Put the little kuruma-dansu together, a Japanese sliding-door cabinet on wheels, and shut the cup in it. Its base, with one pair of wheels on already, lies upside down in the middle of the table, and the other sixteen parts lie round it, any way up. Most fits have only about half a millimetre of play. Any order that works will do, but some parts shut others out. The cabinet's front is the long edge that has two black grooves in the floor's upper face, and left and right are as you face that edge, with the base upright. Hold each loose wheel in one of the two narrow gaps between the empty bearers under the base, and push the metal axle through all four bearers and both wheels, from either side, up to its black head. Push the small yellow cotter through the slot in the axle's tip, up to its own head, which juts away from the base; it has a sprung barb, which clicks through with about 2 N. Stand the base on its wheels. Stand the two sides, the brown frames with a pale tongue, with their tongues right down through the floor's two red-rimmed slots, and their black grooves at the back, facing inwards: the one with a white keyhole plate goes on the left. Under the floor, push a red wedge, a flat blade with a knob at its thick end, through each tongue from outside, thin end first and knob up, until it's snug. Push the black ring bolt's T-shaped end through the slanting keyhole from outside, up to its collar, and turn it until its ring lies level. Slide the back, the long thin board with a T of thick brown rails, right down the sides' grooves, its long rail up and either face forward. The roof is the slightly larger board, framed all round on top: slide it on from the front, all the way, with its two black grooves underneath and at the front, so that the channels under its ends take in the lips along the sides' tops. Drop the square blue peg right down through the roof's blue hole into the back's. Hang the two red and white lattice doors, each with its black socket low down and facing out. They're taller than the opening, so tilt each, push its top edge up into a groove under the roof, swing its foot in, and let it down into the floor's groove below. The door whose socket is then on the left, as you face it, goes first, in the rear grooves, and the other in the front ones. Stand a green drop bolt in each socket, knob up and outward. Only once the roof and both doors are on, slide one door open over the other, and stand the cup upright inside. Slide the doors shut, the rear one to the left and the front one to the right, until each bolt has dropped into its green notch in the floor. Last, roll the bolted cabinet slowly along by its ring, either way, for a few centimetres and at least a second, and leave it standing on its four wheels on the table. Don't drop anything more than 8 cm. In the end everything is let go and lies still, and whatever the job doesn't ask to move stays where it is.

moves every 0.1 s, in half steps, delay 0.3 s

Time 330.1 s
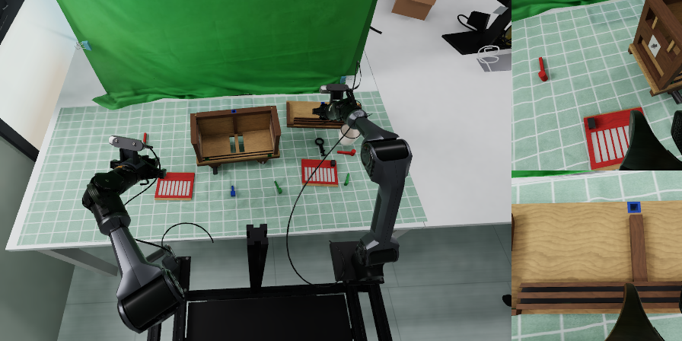C561 R574719431503582557600499496035 L430679357515567573598501479025

R501514510
R500528522
R502542528
R504554530
R504544520
R507538519
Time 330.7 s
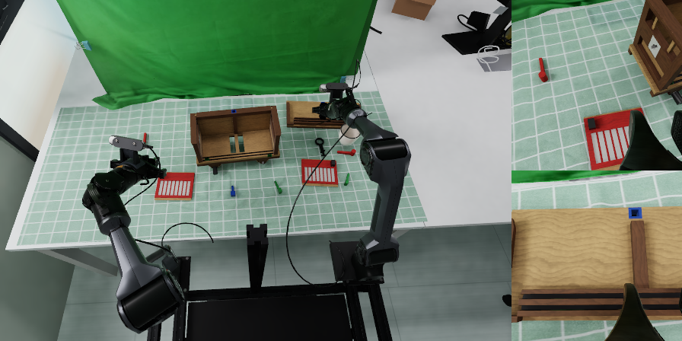C561 R573720433503581558600499496035 L430679358515567573598501479025

R509534519
R508534521
R509530515
R509526513
R509524513
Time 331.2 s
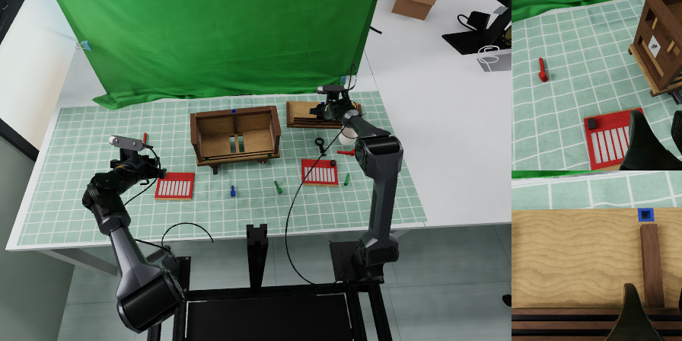C561 R573727438503582558600499496035 L430679358515567573598501479025

R509526513
R509524509
R510524507
R507522509
R507520509
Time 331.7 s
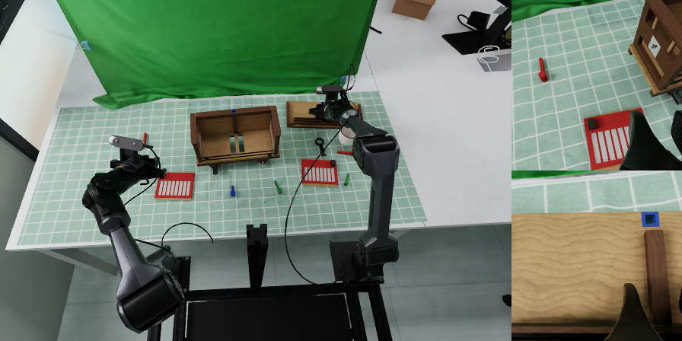C561 R573730440503582558600499496035 L430679358515567573598501479025

R508518507
R508518503
R508516501
R508514501
R510514501
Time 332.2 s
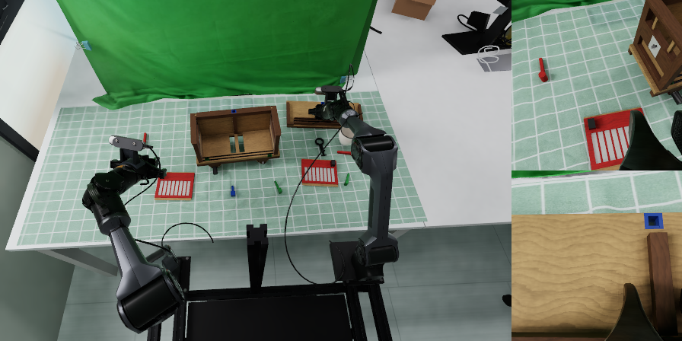C561 R573731441503582558600499496035 L430679358515567573598501479025

R510514501
R508512501
R504508500
hold
hold
hold
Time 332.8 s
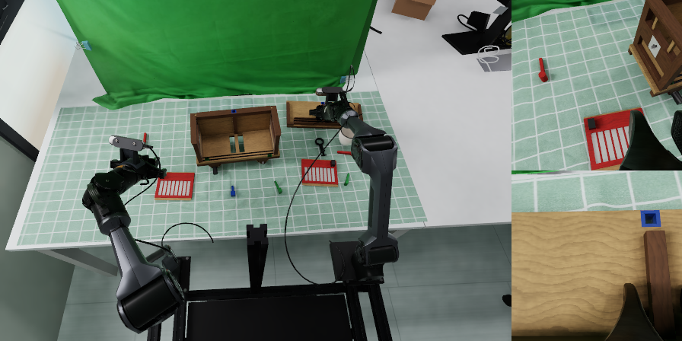C561 R574733441503582557600499496035 L430679358515567573598501479025

R500502500500502500465
R500502500500502500465
R500502498500502500481
R500502498500500500487
R498502498500500500487
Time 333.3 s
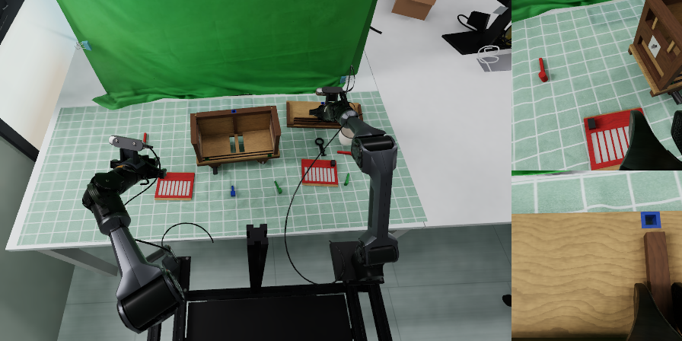C561 R574732441503582558600499496017 L430679358515567573598501479025

R498502498500500500487
hold
hold
hold
hold
hold
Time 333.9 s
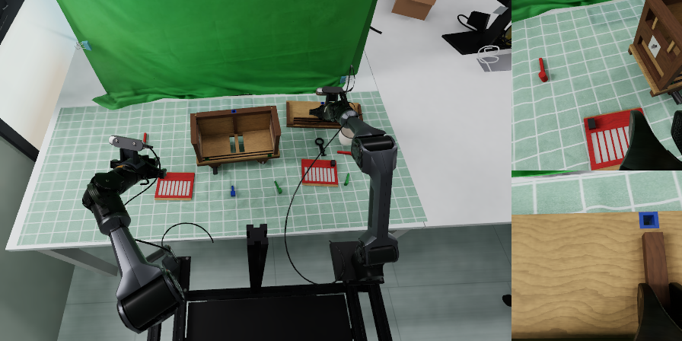C561 R574732442503582558600499495014 L430679358515567573598501479025

R501472492
R501444486
R495412488504502504490
R486380497509504509490
R473362512519504514490
R466358519523504518490
R458352523526504522490
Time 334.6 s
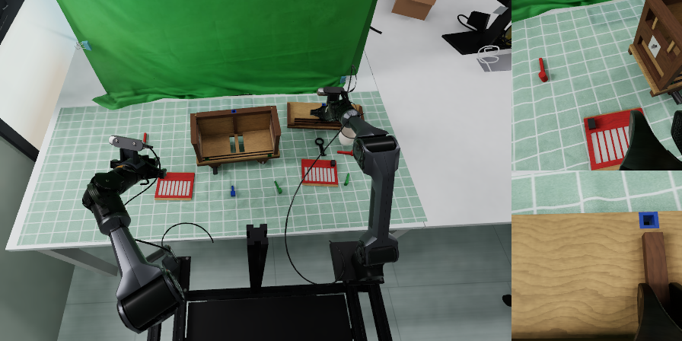C561 R575727438504583555600501493014 L430679358515567573598501479025

R454346523528504526490
R450334518530504530490
R447324516532504533490
R443320508531502535490
R440318501531502537490
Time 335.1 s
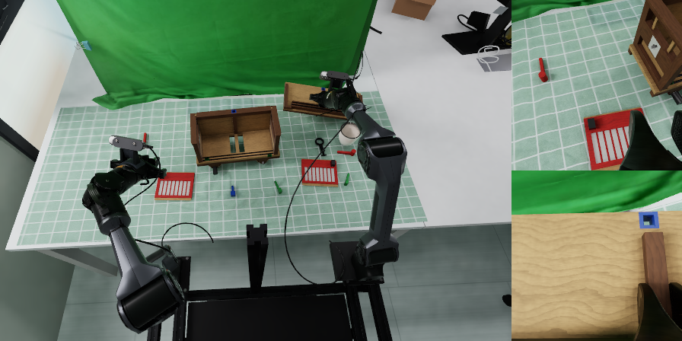C561 R568707441495576564598515490014 L430679358515567573598501479025

R435322491527500540490
R429324484525498544490
R424330472520496550490
R419332464518494552490
R413338455514492553490
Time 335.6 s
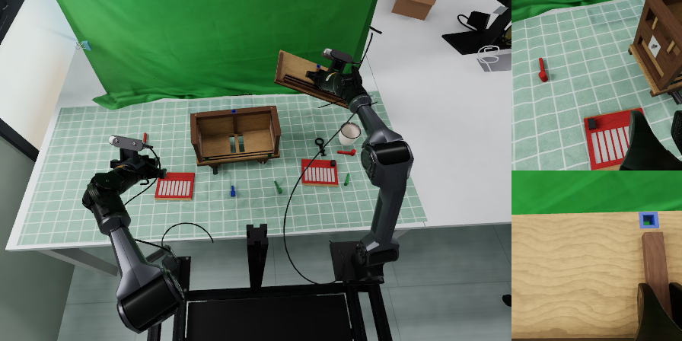C561 R557684441482565574593536490014 L430679358515567573598501479025

R412342449512490555490
R408348439508486557490 L513480515498490480500
R407352433505484559490 L528462530495480461500
R406360424499480560490 L541444541492472447500
R404366416495478562490 L545442546490470443500
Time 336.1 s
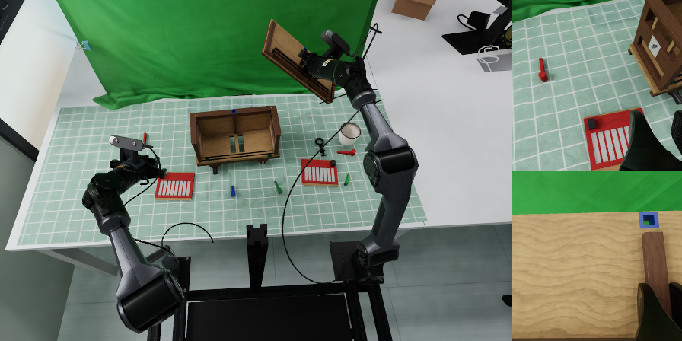C561 R541662435461553575575566493014 L431679358515567573598499480025

R403380406487476563490 L547442546489468441505
R402392398481474563490 L549442546487468441505
R406418394473472560490 L553442544485468441505
R412442393465472558490 L557440543483468440500
R422466396458472553490 L561440541483470440500
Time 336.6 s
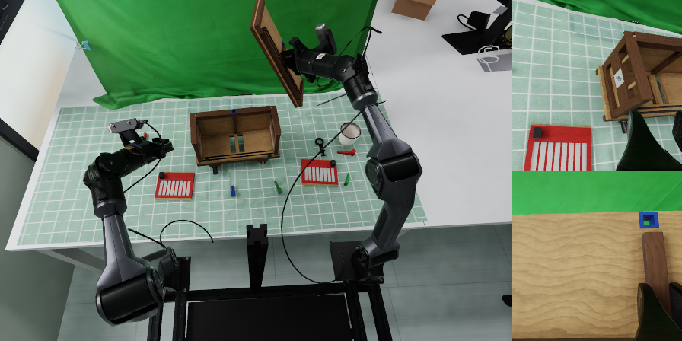C561 R519644420432538563541591489014 L441669367528564571591458502029

R428480398452472548490 L565442541481470438500
R437492401450474544490 L569442537479470440500
R443500401449478542490 L573442536479470440500
R456500414455482537490 L578444532477472440500
R466496425461484531490 L582444530475472438500
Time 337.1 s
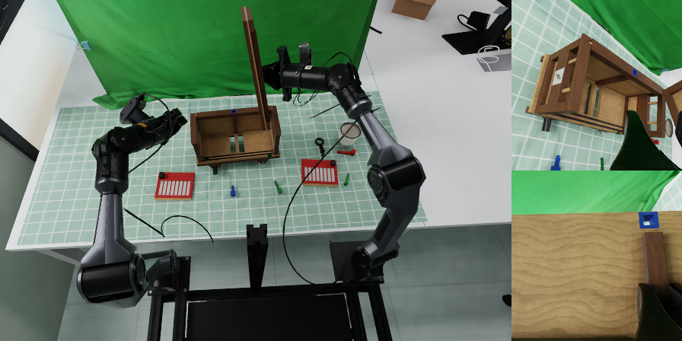C561 R504645403415531542516592464014 L454658375539560570566429525031

R478476448478488522490 L586446529473474438500
R489460463495492518490 L590446527471474440500
R496450476503494512490 L586458527474478448500
R498448478507494511490 L580468526477482456500
R496448480509494511490 L547480520488488473500
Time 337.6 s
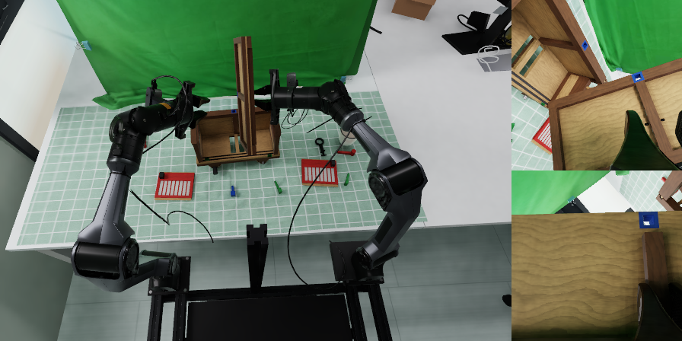C561 R497655392408528528504577437014 L473648381551554567523417550031

R497450482509494511490 L519486512497494488500
R497456484507494509490 L502488506
R497470488506496504490 L498488506
R498484496 L498490506
R498494500 L498490504
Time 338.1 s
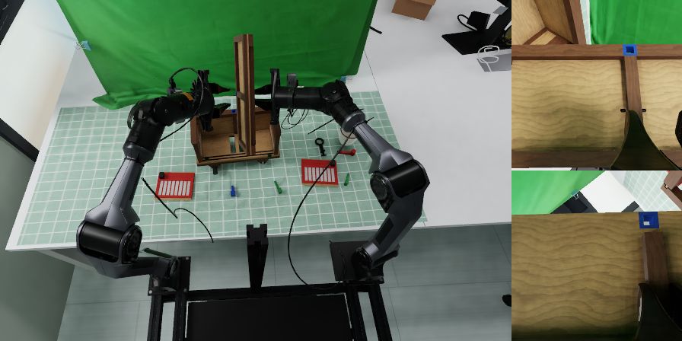C561 R497650390407524527502578437014 L485645384557551564499422563031

L498492504
L498496502
hold
hold
hold
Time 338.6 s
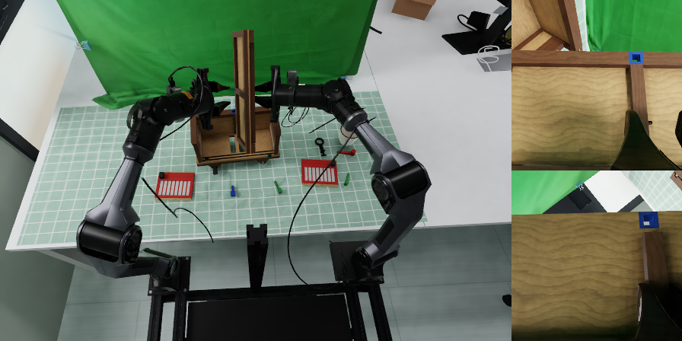C561 R497648389406522527502579439014 L485643385557550566498421561031

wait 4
L507508509
L515514519
L522520526
L524522530
L522518528
L520514524
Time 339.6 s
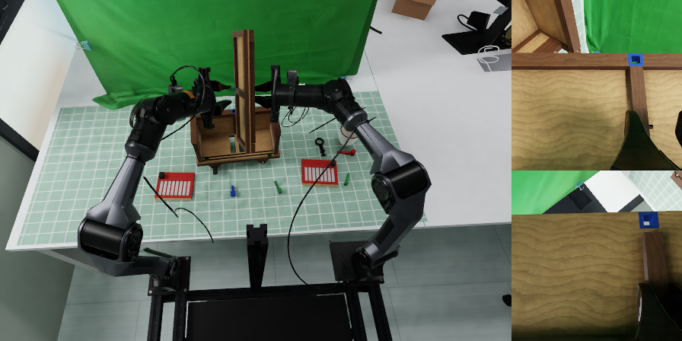C561 R497648389406522527502579439014 L487645387557550566499421561031

L517510519
L515508515
L511506515
L511504513500498496500
L507502509
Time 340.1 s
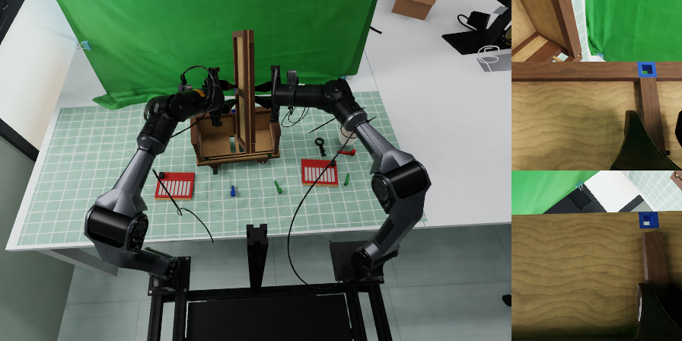C561 R497648389406523527502579439014 L490649391556550565500421561031

L508502507
L508504507
L508506507
L508506507
L506502504
